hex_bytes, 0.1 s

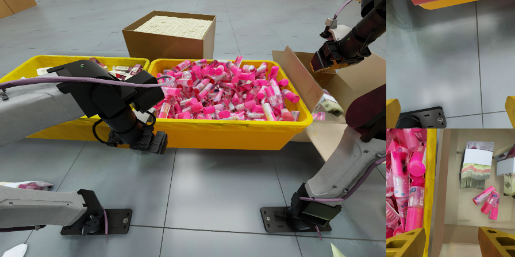R 436 262 480, 7 91 41, 99 -11 6, 48. L -147 383 247, 3 99 17, 99 0 -17, 94. Camera 566, 0 77 64, 100 0 0

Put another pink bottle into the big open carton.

7FB7AD7F68207F57AF7DE80080080080080080000A
